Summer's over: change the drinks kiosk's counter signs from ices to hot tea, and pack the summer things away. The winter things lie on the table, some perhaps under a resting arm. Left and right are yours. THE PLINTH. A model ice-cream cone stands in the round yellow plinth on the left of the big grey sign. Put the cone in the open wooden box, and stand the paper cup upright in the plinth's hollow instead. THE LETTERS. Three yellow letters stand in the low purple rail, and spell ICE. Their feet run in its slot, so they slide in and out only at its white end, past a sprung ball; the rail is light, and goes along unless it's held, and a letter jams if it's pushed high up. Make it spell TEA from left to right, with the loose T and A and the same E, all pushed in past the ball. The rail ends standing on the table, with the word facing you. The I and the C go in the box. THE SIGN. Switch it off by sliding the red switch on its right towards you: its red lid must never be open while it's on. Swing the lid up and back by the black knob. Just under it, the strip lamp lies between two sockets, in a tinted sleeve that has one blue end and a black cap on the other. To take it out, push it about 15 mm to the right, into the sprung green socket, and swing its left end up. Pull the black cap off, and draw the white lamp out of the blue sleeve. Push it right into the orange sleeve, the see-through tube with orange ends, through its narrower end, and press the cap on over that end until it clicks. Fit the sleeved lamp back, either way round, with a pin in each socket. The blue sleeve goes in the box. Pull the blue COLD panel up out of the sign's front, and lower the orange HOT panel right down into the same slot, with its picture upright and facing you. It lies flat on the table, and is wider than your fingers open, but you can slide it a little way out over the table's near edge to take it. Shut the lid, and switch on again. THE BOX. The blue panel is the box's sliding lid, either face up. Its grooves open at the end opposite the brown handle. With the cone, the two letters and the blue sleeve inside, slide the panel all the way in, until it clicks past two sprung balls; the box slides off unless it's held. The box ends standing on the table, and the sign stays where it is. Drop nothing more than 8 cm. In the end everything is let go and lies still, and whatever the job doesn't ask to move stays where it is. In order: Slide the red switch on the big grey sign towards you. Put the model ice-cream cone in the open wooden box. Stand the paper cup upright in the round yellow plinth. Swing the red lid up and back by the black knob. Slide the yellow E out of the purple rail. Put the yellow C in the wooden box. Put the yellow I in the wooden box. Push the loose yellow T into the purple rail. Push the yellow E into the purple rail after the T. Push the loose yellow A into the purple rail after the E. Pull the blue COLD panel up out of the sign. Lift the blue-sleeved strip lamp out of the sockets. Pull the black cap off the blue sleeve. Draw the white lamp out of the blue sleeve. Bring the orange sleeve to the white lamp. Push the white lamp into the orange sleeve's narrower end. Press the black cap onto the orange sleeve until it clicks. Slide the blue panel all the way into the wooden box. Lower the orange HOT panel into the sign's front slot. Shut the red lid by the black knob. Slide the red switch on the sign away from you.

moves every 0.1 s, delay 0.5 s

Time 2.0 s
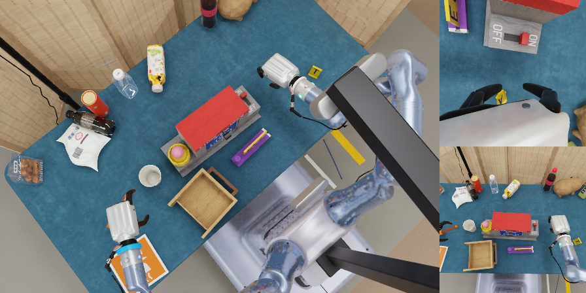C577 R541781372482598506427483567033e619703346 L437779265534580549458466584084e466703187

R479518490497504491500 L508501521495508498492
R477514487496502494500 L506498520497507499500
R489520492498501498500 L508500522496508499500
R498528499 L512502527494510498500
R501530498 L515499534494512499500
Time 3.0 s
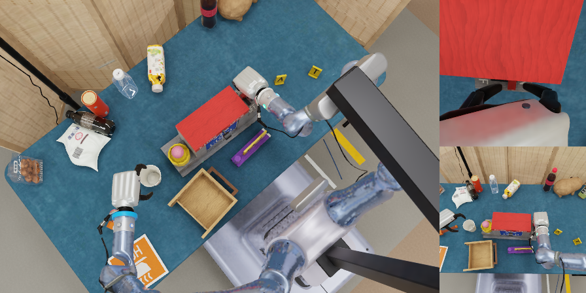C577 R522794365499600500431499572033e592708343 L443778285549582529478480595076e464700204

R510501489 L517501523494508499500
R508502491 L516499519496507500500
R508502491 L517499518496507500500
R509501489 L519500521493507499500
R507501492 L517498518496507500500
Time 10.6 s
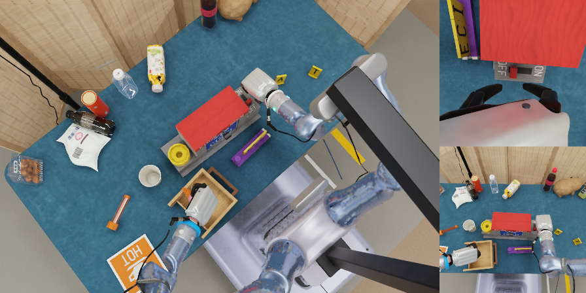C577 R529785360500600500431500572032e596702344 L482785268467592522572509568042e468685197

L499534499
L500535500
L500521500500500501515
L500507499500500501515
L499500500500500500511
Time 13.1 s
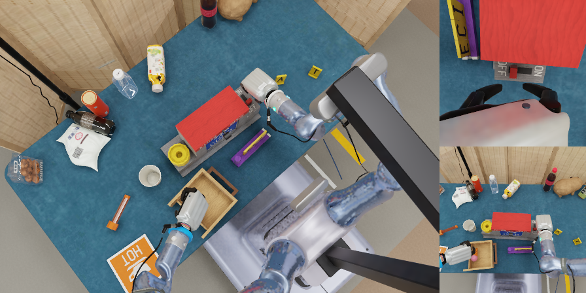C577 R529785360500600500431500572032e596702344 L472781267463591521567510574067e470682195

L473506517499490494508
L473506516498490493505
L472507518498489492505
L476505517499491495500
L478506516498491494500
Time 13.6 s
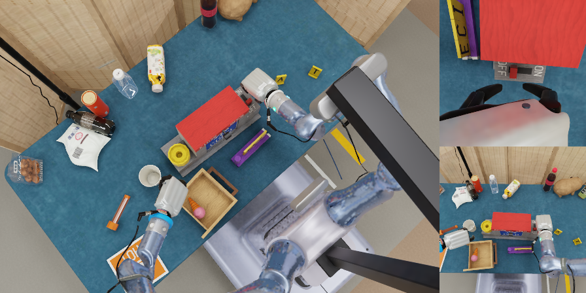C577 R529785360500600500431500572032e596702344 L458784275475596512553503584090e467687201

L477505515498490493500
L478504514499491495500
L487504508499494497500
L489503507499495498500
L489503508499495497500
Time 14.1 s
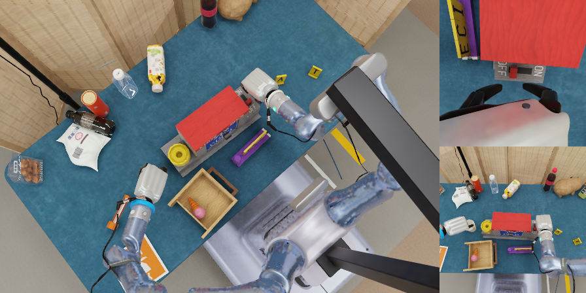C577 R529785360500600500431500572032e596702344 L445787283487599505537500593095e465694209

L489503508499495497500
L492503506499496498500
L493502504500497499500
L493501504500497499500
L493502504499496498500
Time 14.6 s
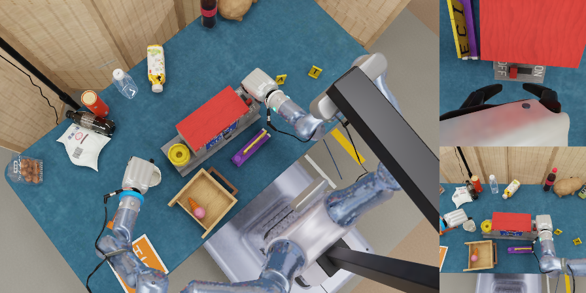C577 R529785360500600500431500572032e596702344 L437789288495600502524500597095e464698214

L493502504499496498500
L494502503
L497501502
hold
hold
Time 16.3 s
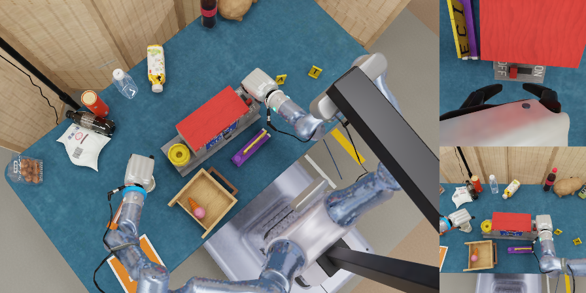C577 R529785360500600500431500572032e596702344 L438797291499600500516500599095e464703216

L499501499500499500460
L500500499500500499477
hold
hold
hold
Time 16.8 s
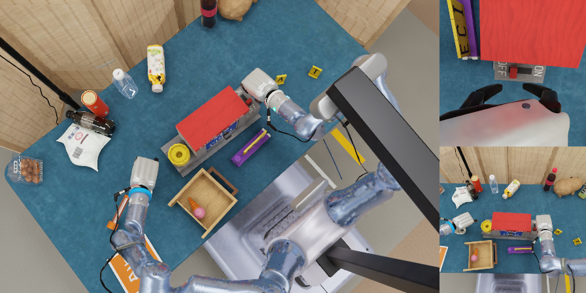C577 R529785360500600500431500572032e596702344 L440805291500600500515500599086e464710217

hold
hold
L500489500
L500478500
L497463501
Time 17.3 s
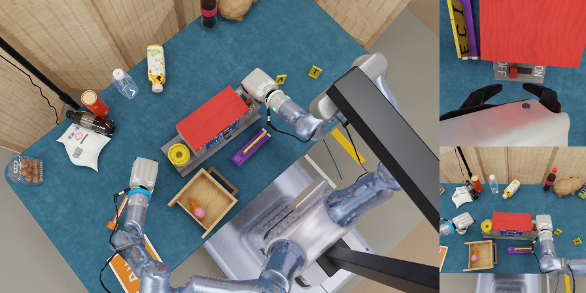C577 R529785360500600500431500572032e596702344 L440805291501600500515500599052e464709216

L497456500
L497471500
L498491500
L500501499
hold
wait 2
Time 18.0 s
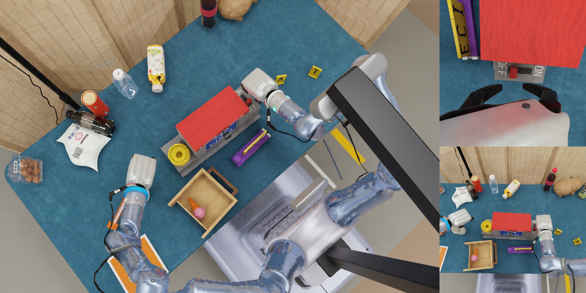C577 R529785360500600500431500572032e596702344 L440791291501600500515499599052e464698215

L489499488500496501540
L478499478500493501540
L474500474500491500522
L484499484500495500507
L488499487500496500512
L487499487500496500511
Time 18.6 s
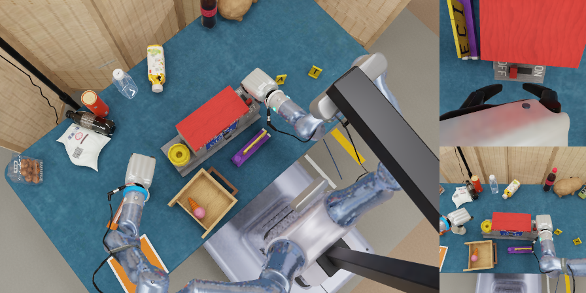C577 R529785360500600500431500572032e596702344 L440790290500600500515500599059e464697214

L486500486500495500507
L489499489500497500500
L492499491500498500500
L493499493500498501500
L494499493
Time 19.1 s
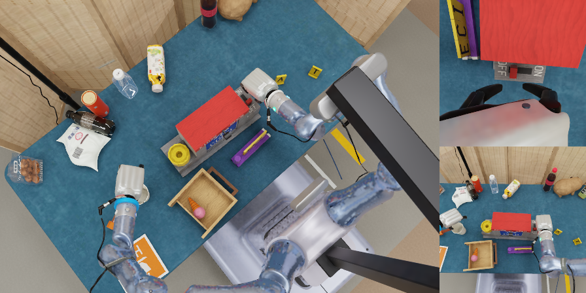C577 R529785360500600500431500572032e596702344 L431790282500600500505500600092e464696210

L494499494501498500500
L493499494501497500500
L494500494
L496499497
L498499499
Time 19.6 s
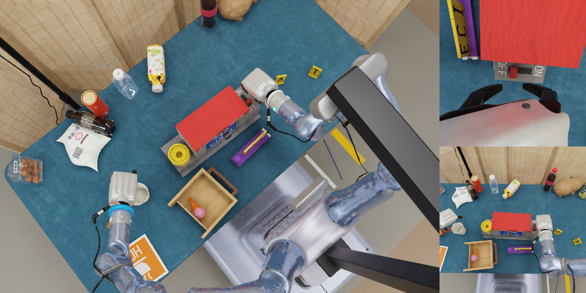C577 R529785360500600500431500572032e596702344 L427790277500600499500501600095e464697208

hold
hold
L508510499
L516521500
L517527500
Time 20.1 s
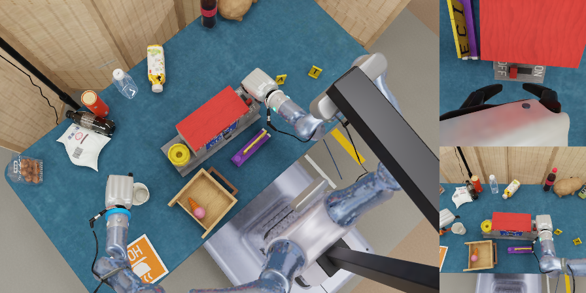C577 R529785360500600500431500572032e596702344 L424790275500600500498500600095e464697206

L510524501
L503522500
L500522500
L500514500
L501507500
L500502500500500500460
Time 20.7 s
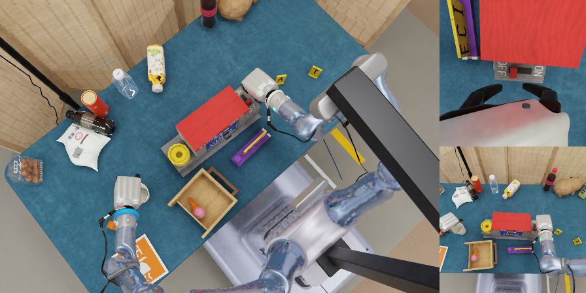C577 R529785360500600500431500572032e596702344 L429798275500600500498500600095e463701205

L500501500500500500460
L501501500500500500475
L501501500500500500485
L501501500500500500485
L501501500500500500485
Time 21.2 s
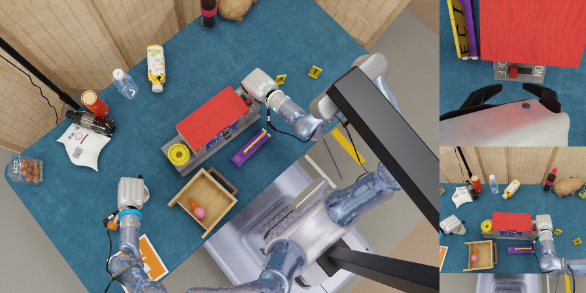C577 R529785360500600500431500572032e596702344 L429805275500600500498500600086e463708206

L501490500
L501479500
L498463501
L498455501
L498471500
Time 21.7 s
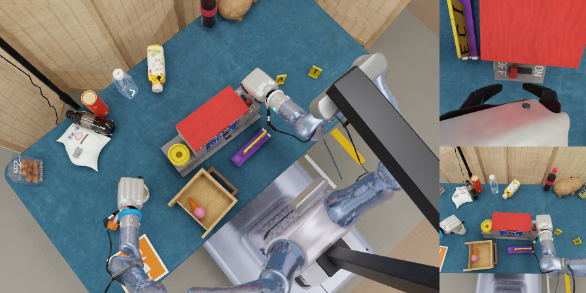C577 R529785360500600500431500572031e596702344 L429805275499600500498500600070e463707206

L498491500
L501501499
hold
hold
L509494510503496498490
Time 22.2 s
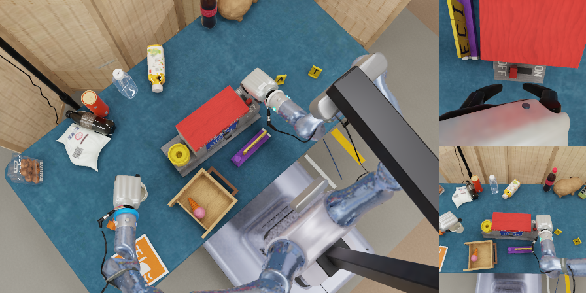C577 R529785360500600500431500572031e596702344 L430791275500600501498499600070e464696204

L518487520507492497490
L520484522508491496490
L519484520506491496490
L520484521504492497490
L523483523504493496490
L524483523503494496490
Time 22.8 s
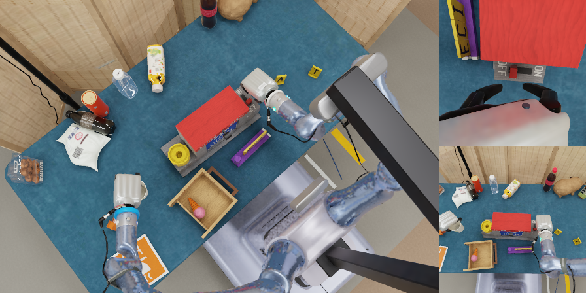C577 R529785360500600500431500572031e596702344 L432788278500600503495497600070e465694204

L524482525501495496490
L524482525501495496490
L524483524499495498490
L525485523498495499490
L525484524498496499490
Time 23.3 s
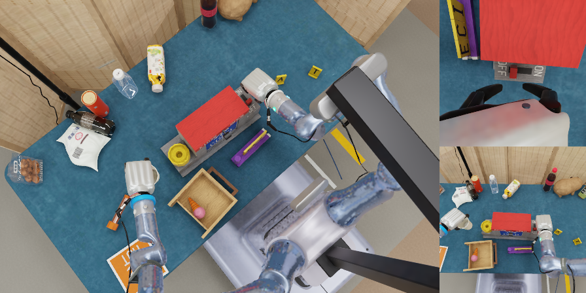C577 R529785360500600500431500572031e596702344 L442781288502599512482489598070e466690202

L526490523495494500490
L527494524493491502490
L525498519494493501490
L515511510496495501490
L505522503496496502490
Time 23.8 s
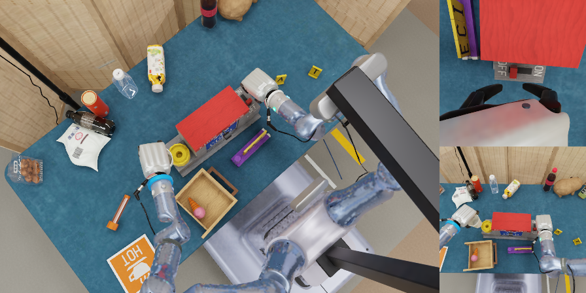C577 R529785360500600500431500572031e596702344 L455773301504599510475491596070e470681215

L503524500497498501490
L501519501
L499516500
L499514499
L499507499500499500523
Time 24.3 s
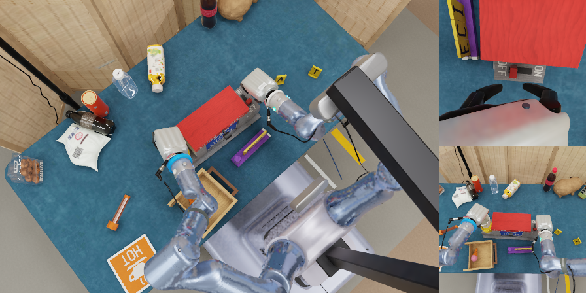C577 R529785360500600500431500572031e596702344 L464773309501600502465499594070e479676234

L499503499500499500523
L500501500500500500512
L500501500500500500505
hold
hold
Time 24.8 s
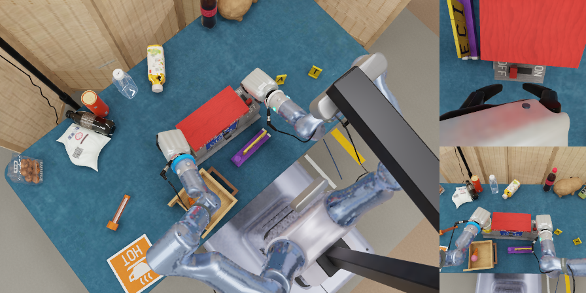C577 R529785360500600500431500572031e596702344 L465781310500600500464500593071e479682240

hold
L500488499
L500475499
L500467502
L501468502
L506475502501506506496
L509482503502511511500
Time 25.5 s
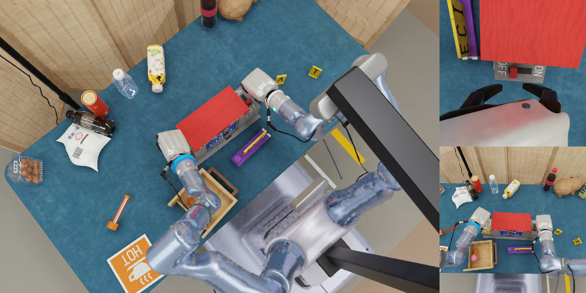C577 R529785360500600500431500572031e596702344 L465781309500600500463500593081e479682239

L515489505501513513491
L515490508502513514492
L521495509502514514489
L523499508502514514493
L525500508502514513490
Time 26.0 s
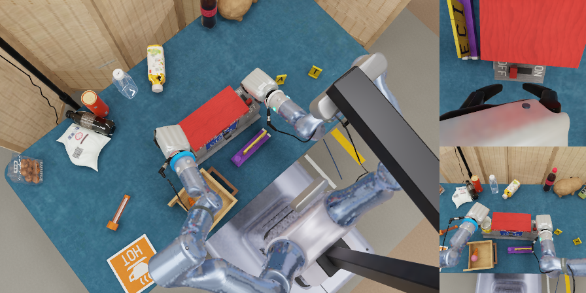C577 R529785360500600500431500572031e596702344 L466768310495600501468497595081e483672235

L526501508501513513492
L528502508501513513490
L530503508502514512493
L530504507502514513491
L530505505502514513494
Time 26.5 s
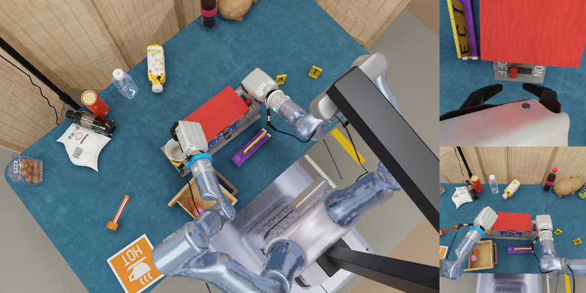C577 R529785360500600500431500572031e596702344 L475765314471595508493489599066e484675241

L531506504502514512500
L531505503502513513500
L531506501502513513500
L532507499502514512500
L528508498502513512500
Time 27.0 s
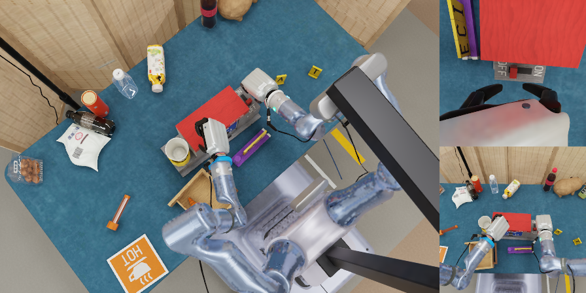C577 R529785360500600500431500572031e596702344 L488766317452585520519488597047e488683251

L524507498502511510500
L518506498502508508500
L510503499501504504500
L508503499501503504500
L508503499501504505500
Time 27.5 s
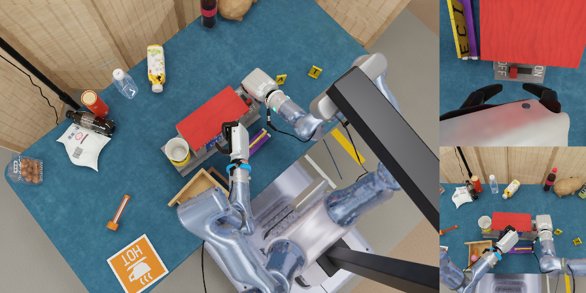C577 R529785360500600500431500572031e596702344 L503769318440571535544493590046e495693260

L510504498500504504500
L508503498501504504500
L508503498501504503500
L507503499501503503500
L506502499501503504500
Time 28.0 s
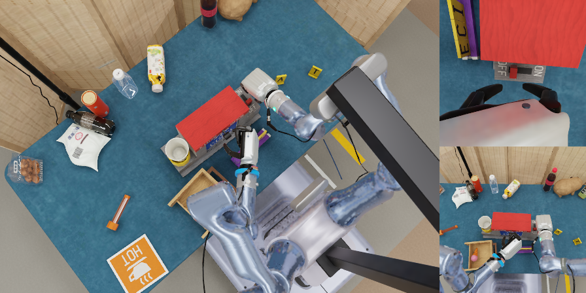C577 R529785360500600500431500572031e596702344 L510771317436563544554496584046e499700264

L505502499500502503500
L503501500
hold
hold
hold
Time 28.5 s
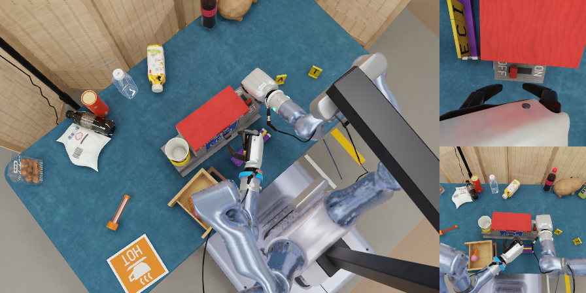C577 R529785360500600500431500572031e596702344 L513773316435559548559499581046e501704265

L497504504
L492508507
L488511508
L488511508
L488511508
L488511507
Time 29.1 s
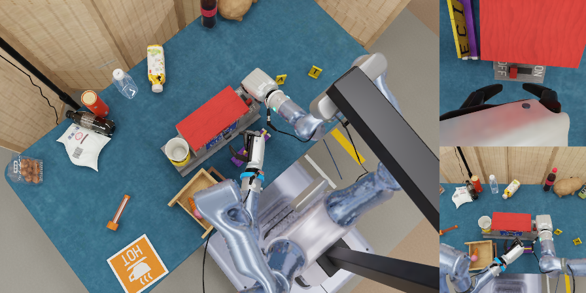C577 R529785360500600500431500572031e596702344 L514774317434557549560500580046e502705266

L492508504
L496505502
L499503501500501499460
L499502500500501500460
L501501499500500500483
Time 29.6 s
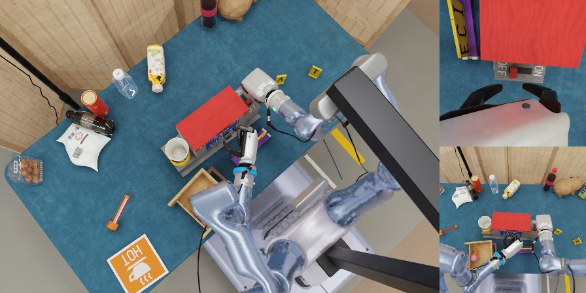C577 R529785360500600500431500572031e596702344 L509778321434557549560500580046e500706265

L501501499500500500483
L501501499500500499483
L500492500
L499483502
L496473505
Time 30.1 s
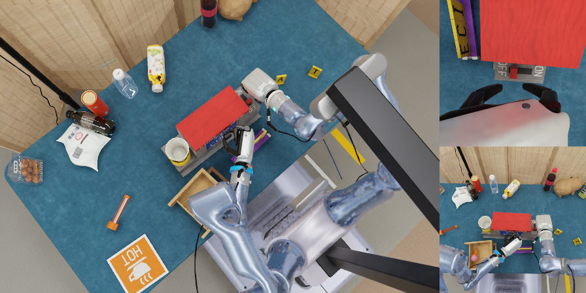C577 R529785360500600500431500572031e596702344 L507780322435557550560500580022e499707264

L493468508
L495475507
L492476510
L489474514
L490476513
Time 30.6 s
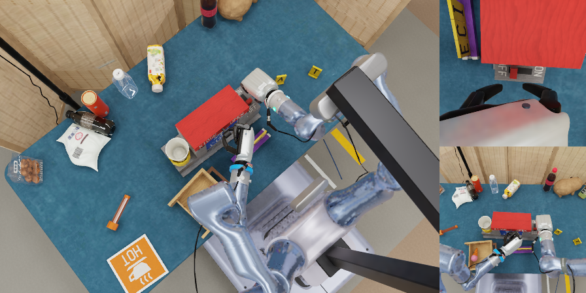C577 R529785360500600500431500572031e596702344 L506775323435557550560500580022e499702264

L488479516
L485477520
L486481518
L487487517
L482485523
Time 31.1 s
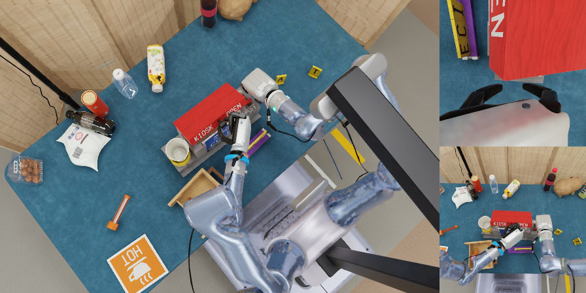C577 R529785360500600500431500572031e596702344 L502763328435558549560500580022e498687260

L486489518
L486493519
L481493525
L485495519
L486499519
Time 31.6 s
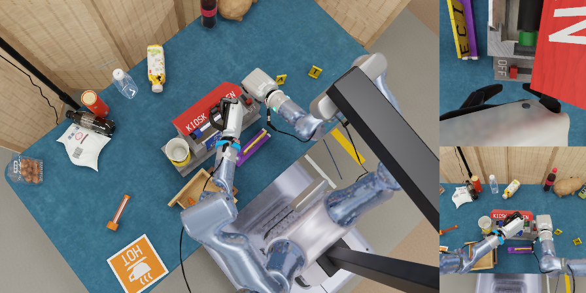C577 R529785360500600500431500572031e596702344 L495754337435558550560499580022e498679256

L481501526
L485502520
L486506519
L483509523
L485511520
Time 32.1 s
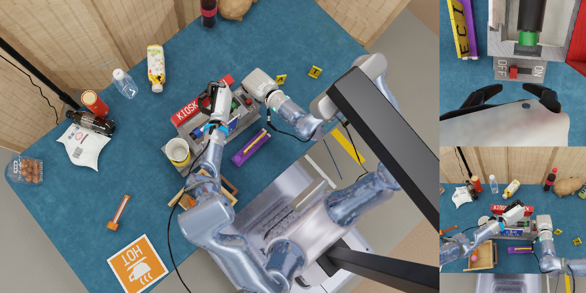C577 R529785360500600500431500572031e596702344 L486751347435558549560499580022e496679255

L490510514
L496506507500500501522
L500502502500500501522
L501501500499501500515
L500500500499500500505
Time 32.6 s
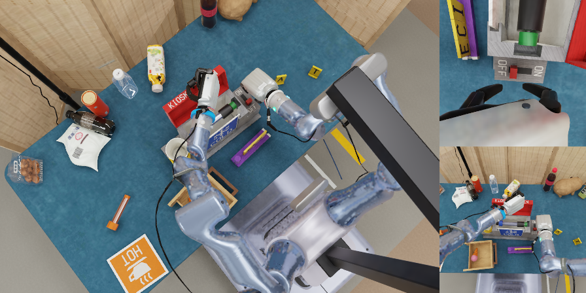C577 R529785360500600500431500572031e596702344 L477754358435558549560499580022e494687257

hold
hold
hold
L505492495
L511485491
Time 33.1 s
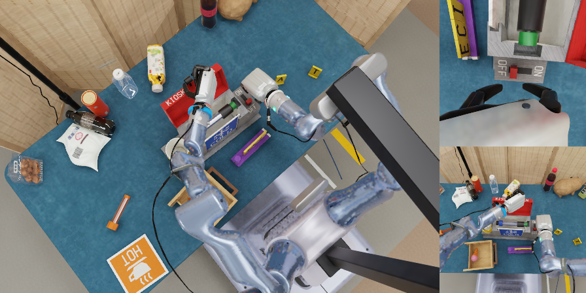C577 R529785360500600500431500572031e596702344 L476756361435558550560500580033e493691258

L515480491
L515479491
R504504493497500504500 L516492483499497493500
R508508485495500507500 L518505475498494487500
R509508488496499505500 L513508480498495489500
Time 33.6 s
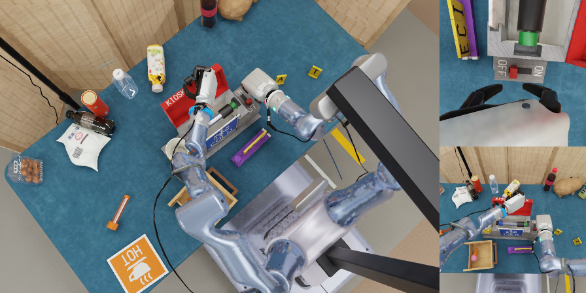C577 R529785360500600500431500572031e596702344 L477755360434557549560501580033e494689258

R508508487495499505500 L512507481498494489500
R509509484494499508500 L513509476497493487500
R509509487496500505500 L511508481497495490500
R509508487496500504500 L509508481497495490500
R508508483494499507500 L513511476497493488500
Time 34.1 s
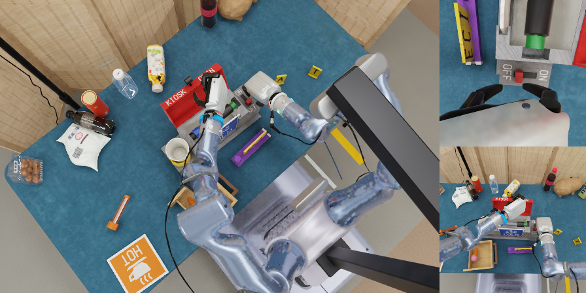C577 R531786356493600496431498572031e599705345 L485752351438565544556497583033e496679254

R509509486495499505500 L511511479497494490500
R509509486495500504500 L511511481497494490500
R508509483493500506500 L513513477497493489500
R509510484494500505500 L513514477496494490500
R508509485494499505500 L512516479497494490500
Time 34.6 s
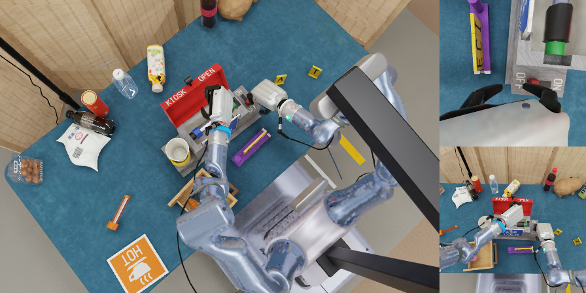C577 R534790350482598487430497572031e606710345 L490757340448578534546492589033e496676252

R508509483493499505500 L514519478497494489500
R510510484494499504500 L514521476496494489500
R508510483494499505500 L514522478496493490500
R509510483494500505500 L514524479496493490500
R509511484494500504500 L515526478495494489500
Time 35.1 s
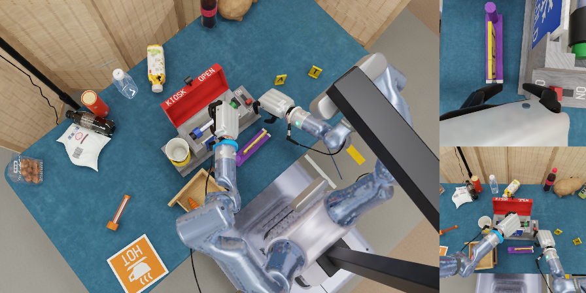C577 R538794342473594477431497572031e615717345 L497764329460588524534490594033e496676252

R505506491496500502500 L513527481495494489500
R502502497 L513529483495494490500
L513528484496494490500
L509518489497496493500
L506515493498497495500
